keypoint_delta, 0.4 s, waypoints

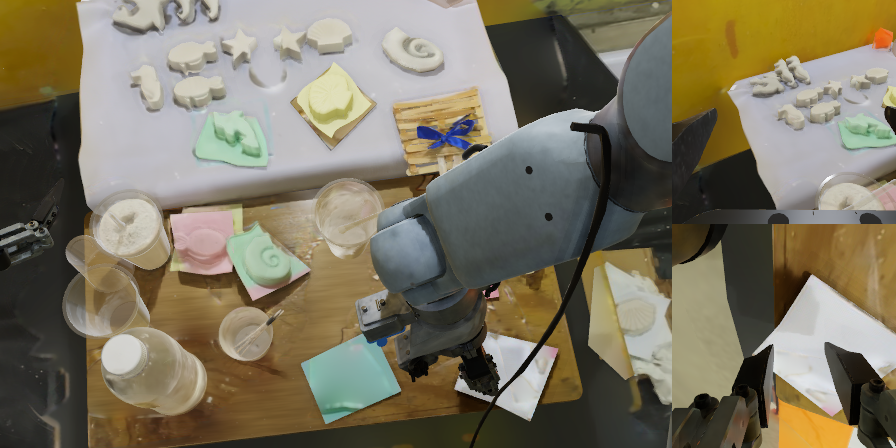R 180 870 110, 37 88 -29, -17 37 91, 35. L -341 636 297, 25 27 93, 96 2 -26, 101. Camera 910, -1 94 34, 100 1 0

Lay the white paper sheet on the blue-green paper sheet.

R548466474476532549426513543
